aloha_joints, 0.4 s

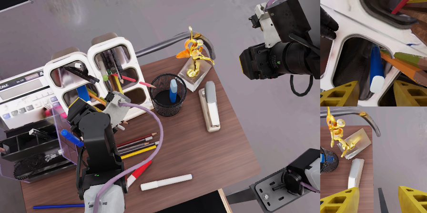R joints 10 65 72 -67 8 13, 263 -207 237, 50 -5 -86, -10 -100 0, 43. L joints -16 79 27 25 -14 56, 372 165 109, 89 0 -45, -40 -45 -80, 37. Camera 72 113 793, 31 -15 -94, -43 -90 0
[-0.280, 1.386, 0.465, 0.440, -0.247, 0.971, 0.39, 0.174, 1.142, 1.255, -1.171, 0.143, 0.233, 0.45]

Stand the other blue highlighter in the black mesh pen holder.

[-0.280, 1.387, 0.465, 0.447, -0.245, 0.972, 0.40, -0.244, 1.124, 1.380, -1.288, -0.084, -0.140, 0.53]
